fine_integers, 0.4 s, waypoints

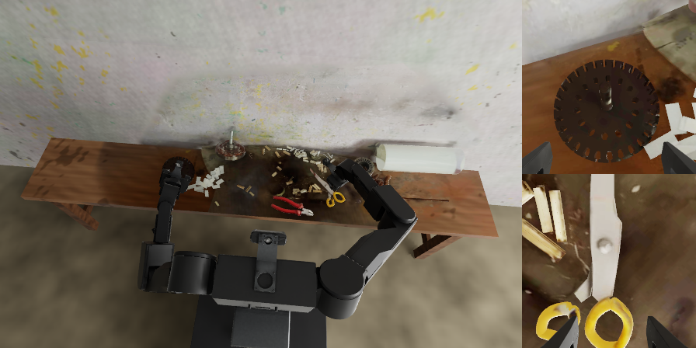R 531 -293 67, 6 4 -100, 67 -74 1, 43. L 467 409 163, 79 15 -59, -6 -94 -33, 70. Camera -168 5 1327, 50 3 -87, 8 -100 1
53050,-29340,6652,-29155,-11271,-1091,4328,46682,40914,16282,-25676,2931,-12514,6983

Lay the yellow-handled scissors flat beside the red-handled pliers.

53868,-28603,5526,-29880,-9366,-685,4417,46670,40914,16258,-25663,2941,-12534,7000
